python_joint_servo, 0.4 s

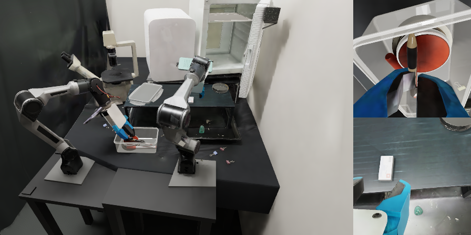R joints -20 51 -61 15 66 117, 268 -302 227, 65 -4 -76, -7 -100 -1, 53. L joints -41 74 -56 -20 69 23, 109 5 64, -4 -41 -91, 98 -21 6, 8. Camera -714 -240 786, 81 2 -58, 3 -100 1
right.servo_j([-0.350, 0.895, -1.068, 0.264, 1.155, 2.037])
right.gripper.move(0.053)
left.servo_j([-0.722, 1.293, -0.974, -0.353, 1.200, 0.399])
left.gripper.move(0.008)

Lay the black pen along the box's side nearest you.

right.gripper.move(0.054)
left.servo_j([-0.706, 1.321, -0.931, -0.401, 1.092, 0.466])
left.gripper.move(0.000)
